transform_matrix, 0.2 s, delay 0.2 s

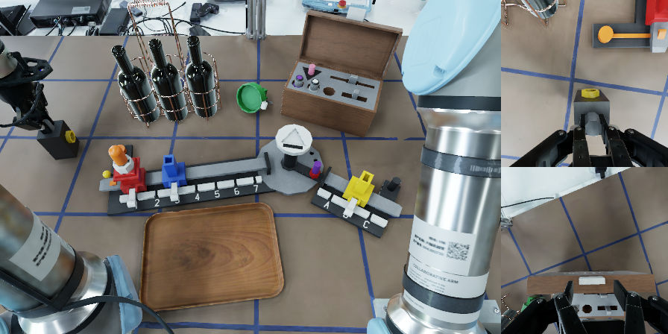R 787 -262 275, 0 0 -100, -34 -94 0, 62. L 500 524 113, -1 1 -100, -99 -17 1, 23. Camera 4 6 702, 54 1 -84, 1 -100 -1
right matrix: 0.939 -0.343 -0.001 0.787 -0.343 -0.939 0.001 -0.262 -0.001 0.000 -1.000 0.275; gripper: 0.062
left matrix: 0.172 -0.985 -0.006 0.500 -0.985 -0.172 0.006 0.524 -0.007 0.005 -1.000 0.113; gripper: 0.023

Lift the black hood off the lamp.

right matrix: 0.939 -0.343 0.000 0.787 -0.343 -0.939 0.000 -0.262 0.000 0.000 -1.000 0.275
left matrix: 0.169 -0.986 -0.007 0.500 -0.986 -0.169 0.003 0.523 -0.005 0.006 -1.000 0.108; gripper: 0.000
